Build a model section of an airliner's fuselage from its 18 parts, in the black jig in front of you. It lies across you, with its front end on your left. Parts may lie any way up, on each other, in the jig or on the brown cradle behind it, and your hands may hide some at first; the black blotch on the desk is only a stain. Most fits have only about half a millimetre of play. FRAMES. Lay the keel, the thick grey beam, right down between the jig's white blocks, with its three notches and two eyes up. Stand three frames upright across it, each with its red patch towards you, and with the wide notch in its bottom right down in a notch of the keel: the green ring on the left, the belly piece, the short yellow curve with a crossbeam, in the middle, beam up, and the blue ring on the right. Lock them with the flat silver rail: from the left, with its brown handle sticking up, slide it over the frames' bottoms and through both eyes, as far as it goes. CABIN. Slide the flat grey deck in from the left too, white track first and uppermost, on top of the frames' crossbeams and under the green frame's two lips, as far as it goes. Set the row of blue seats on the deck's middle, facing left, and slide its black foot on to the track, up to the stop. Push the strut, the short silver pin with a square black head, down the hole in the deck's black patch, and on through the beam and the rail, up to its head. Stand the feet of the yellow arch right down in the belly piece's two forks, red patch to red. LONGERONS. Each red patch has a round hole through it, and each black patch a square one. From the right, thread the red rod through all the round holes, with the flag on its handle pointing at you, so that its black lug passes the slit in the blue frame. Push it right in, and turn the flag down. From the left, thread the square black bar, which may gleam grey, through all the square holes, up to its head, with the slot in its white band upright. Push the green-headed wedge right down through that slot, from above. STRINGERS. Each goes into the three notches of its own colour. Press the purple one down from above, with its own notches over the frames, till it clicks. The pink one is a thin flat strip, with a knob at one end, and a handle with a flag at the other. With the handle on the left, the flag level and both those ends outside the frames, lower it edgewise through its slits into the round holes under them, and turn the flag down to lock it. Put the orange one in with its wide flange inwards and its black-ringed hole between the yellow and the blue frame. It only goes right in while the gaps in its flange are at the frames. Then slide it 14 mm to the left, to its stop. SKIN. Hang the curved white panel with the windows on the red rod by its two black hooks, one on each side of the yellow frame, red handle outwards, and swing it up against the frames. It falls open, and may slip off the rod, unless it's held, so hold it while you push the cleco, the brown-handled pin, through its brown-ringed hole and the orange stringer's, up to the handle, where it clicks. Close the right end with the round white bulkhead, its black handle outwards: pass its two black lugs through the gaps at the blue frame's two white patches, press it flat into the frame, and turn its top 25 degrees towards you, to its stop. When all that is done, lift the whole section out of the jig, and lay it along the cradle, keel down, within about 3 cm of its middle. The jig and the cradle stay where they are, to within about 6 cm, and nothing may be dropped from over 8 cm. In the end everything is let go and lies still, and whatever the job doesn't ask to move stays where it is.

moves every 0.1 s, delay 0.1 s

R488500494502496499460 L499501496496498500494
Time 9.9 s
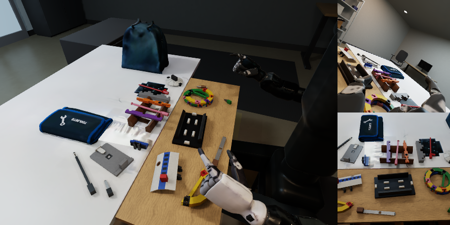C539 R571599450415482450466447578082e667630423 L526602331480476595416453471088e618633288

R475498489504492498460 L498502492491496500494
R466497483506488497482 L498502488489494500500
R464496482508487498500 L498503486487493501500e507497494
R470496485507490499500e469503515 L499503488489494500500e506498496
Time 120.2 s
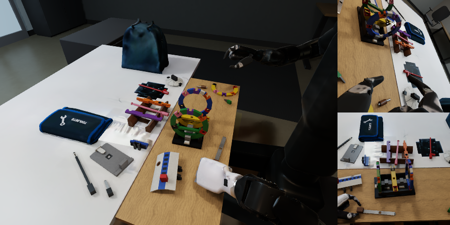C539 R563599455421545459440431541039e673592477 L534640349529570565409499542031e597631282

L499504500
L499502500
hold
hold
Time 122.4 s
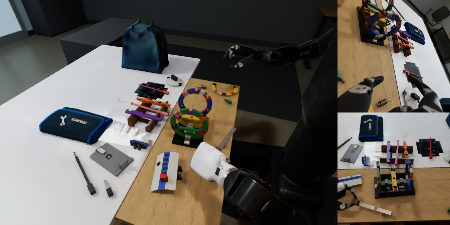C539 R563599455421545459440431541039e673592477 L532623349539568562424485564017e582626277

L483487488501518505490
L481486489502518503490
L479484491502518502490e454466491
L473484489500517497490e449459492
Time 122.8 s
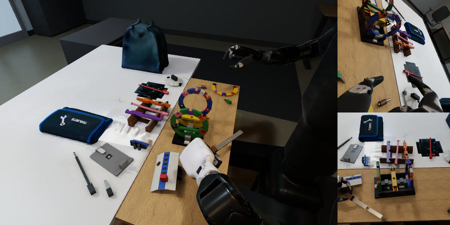C539 R563599455421545459440431541039e673592477 L527618345553566554447477581017e567614271

L467485484496515493490
L464491483493503491490
L465494487492493490490
L476500488492487491490e493476483
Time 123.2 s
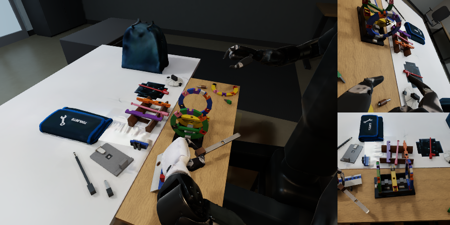C539 R563599455421545459440431541039e673592477 L517615340564562545452486587017e554604270

L482505490493484494490e503480476
L488509488492483497490
L491511489493482498490
L494512491494482499490
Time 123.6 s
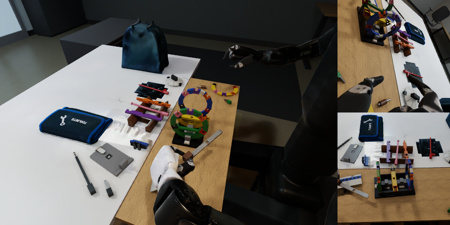C539 R563599455421545459440431541039e673592477 L508617337558561555433498574017e554599264

L495512491495482500490
L496511492496482501490
L497512493496482501490
L498513494496483502490
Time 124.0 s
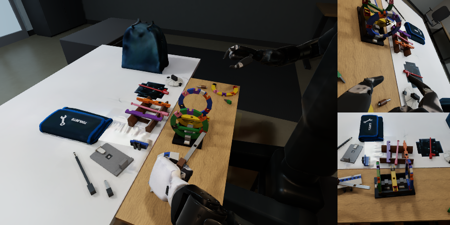C539 R563599455421545459440431541039e673592477 L504621334541565564415502553017e561600259

L498514495496483503490
L500514497498484503490
L502513500499487502490
L504510501500493500490e509506499
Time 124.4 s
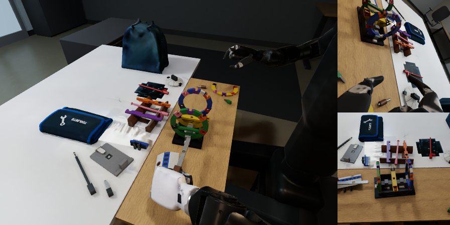C539 R563599455421545459440431541039e673592477 L501626331520570569404500528017e568604257

L504507504e504502500
L504506505
L503506505
L502506505500500501490
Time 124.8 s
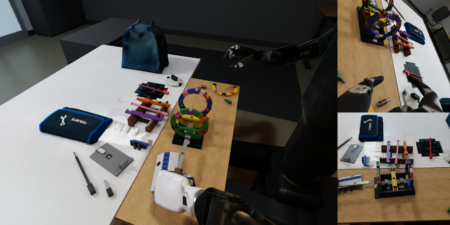C539 R563599455421545459440431541039e673592477 L502629332519570569403500526017e570605257

L502507506
L503507506500499500490
L503504504
L502502502
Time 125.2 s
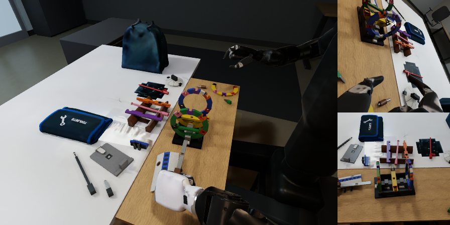C539 R563599455421545459440431541039e673592477 L502631333517570569403499525017e571607258

L501500502
L501499502
L501499502
hold
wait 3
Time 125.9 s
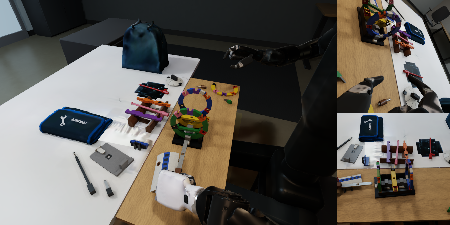C539 R563599455421545459440431541039e673592477 L502631334517570569403499525017e571607258

hold
L500499502
L500498504
L501498506499501500490
L502497507
L502497507
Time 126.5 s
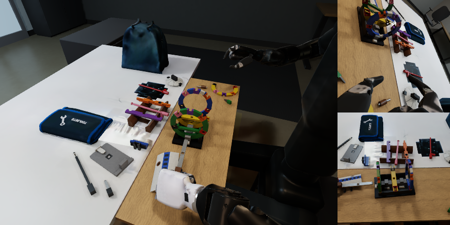C539 R563599455421545459440431541039e673592477 L503631335518571568403499526017e571610261

L502497507
L502497508e509535537
L503496513505499499490
L503498510
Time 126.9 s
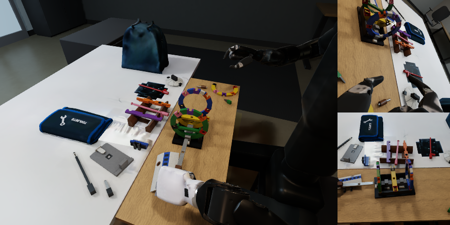C539 R563599455421545459440431541039e673592477 L503630337517572568403499525017e572617269

L501499505e501510514
L501499504e501510515
L502498505
L502498505
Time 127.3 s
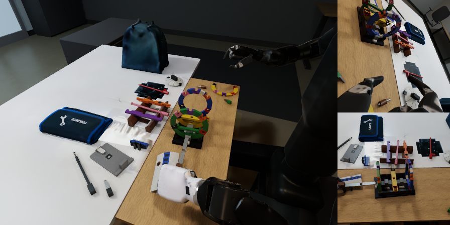C539 R563599455421545459440431541039e673592477 L503631339517571568403500525017e574621274

L501499504e500508515
L501499504e501510518
L501497507
L501498506
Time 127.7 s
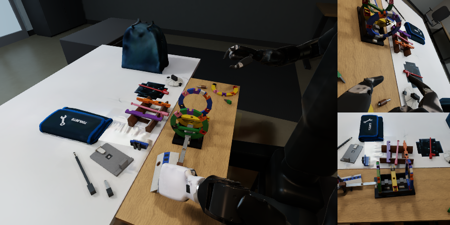C539 R563599455421545459440431541039e673592477 L504631339517571568403500525017e574623278

L501499504
L502499503e500507516
L502499503e500508518
L502498507
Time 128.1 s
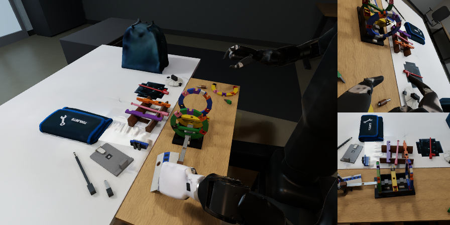C539 R563599455421545459440431541039e673592477 L504631340517571568403500525017e574625281

L502499508
L502499507
L502499507e499505513
L503499507e499505515
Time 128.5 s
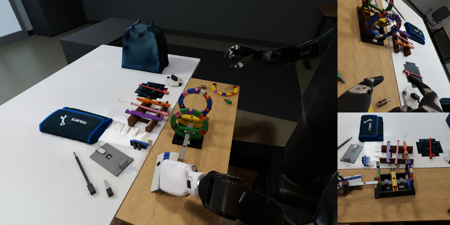C539 R563599455421545459440431541040e673592477 L504631342517571568403499525017e575627285

L503499509
L503499509
L502499509
L503500509
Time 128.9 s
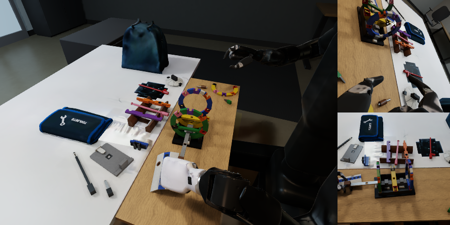C539 R563599455421545459440431541040e673592477 L505630345517571568403499525017e575628289

L503500509e500505515
L503500506e500505515
L503499508
L503499509
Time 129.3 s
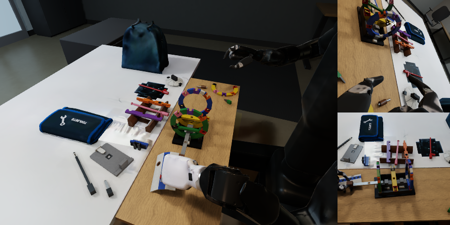C539 R563599455421545459440431541040e673592477 L506631347517571568403500525017e575629292

L502499506
L502499506
L502500507
L502500506e500503513
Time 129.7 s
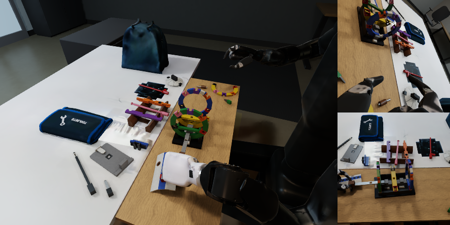C539 R563599455421545459440431541040e673592477 L506631349517571568403499525017e575630294

L502499504e500503511
L501499503
hold
hold
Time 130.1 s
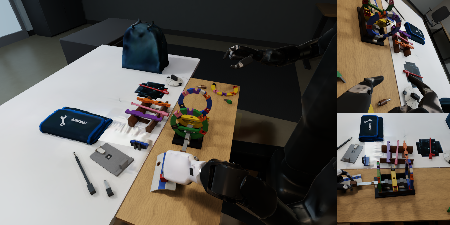C539 R563599455421545459440431541040e673592477 L507631350517571568403500525017e576631297

hold
L501500503
L502500506
L502500505
L502499506
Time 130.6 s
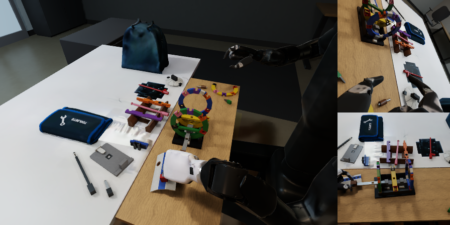C539 R563599455421545459440431541040e673592477 L507631351517571568403499525017e576631298

L502499507
L502499506e500502512
L502500506e501503514
L503500508
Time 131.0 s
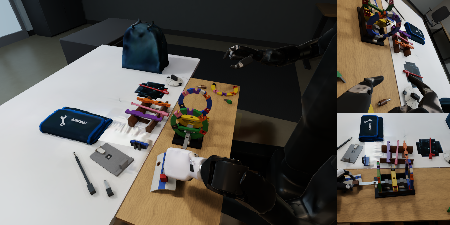C539 R563599455421545459440431541040e673592477 L507631353517571568403500525017e576631300

L503500507
L502499506
L502499507
L502500506
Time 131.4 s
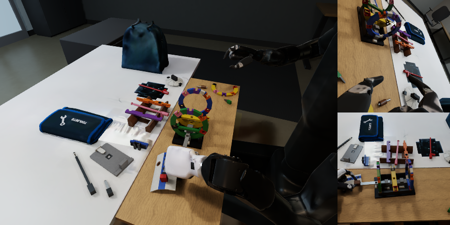C539 R563599455421545459440431541040e673592477 L508631355517571568403499525017e576632303

L502500506
L503500507e502502513
L502500506e502502514
L503500508
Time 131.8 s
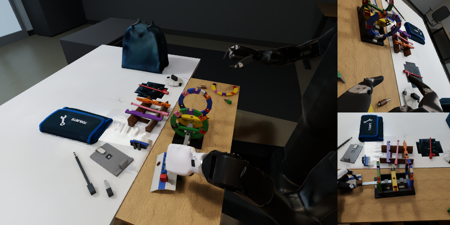C539 R563599455421545459440431541040e673592477 L508631357517571568403499525017e577632306

L503500508
L502500505
L502500506
L502500507
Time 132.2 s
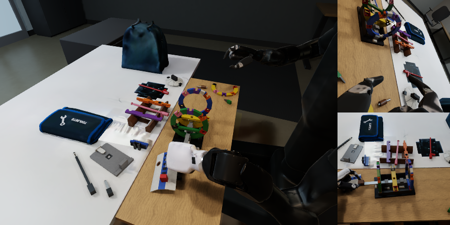C539 R563599455421545459440431541040e673592477 L509631359517571568403499525017e577633309

L502499506
L503500507e502501512
L503500509e502501515
L503500508
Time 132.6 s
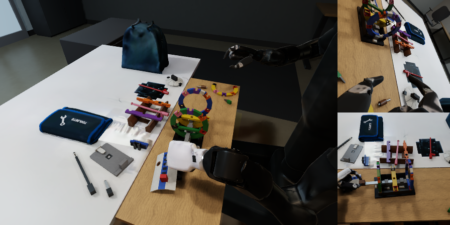C539 R563599455421545459440431541040e673592477 L509631360517571568403499524017e578633311

L503499510
L502500508
L502500507
L502500507
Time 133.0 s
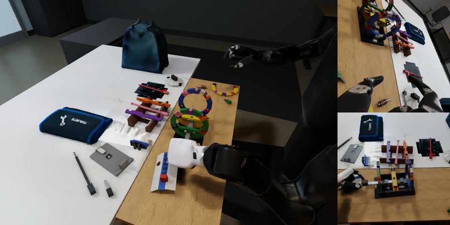C539 R563599455421545459440431541040e673592477 L510631363517571568403499525017e578633314

L503500507501501499490
L503500506e502500512
L502500506e503500514
L503499510
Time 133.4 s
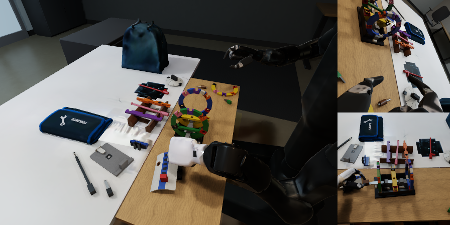C539 R563599455421545459440431541040e673592477 L510631364518571568403500525017e579633316

L503499508
L502499507
L503500508
L503499510
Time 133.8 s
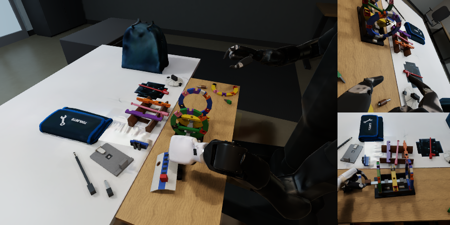C539 R563599455421545459440431541040e673592477 L511631366518571569403500525017e579634319

L504500510
L504500510e504500514
L504500510e505500515
L504499511
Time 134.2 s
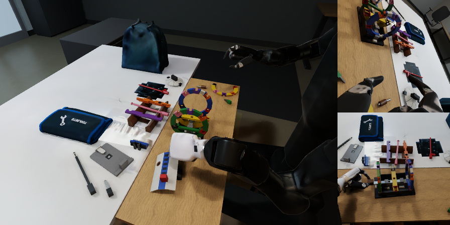C539 R563599455421545459440431541040e673592477 L512631369518571569403500525017e580633322

L504500510
L503500509
L503500510
L504500510
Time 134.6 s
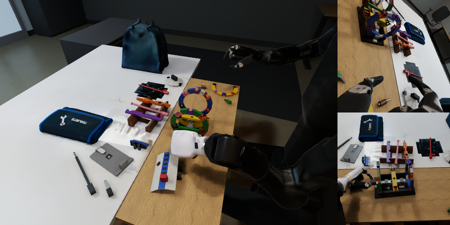C539 R563599455421545459440431541040e673592477 L512631372518570569403500525017e581633325

L504500510
L503500507
L502500504
L502500502
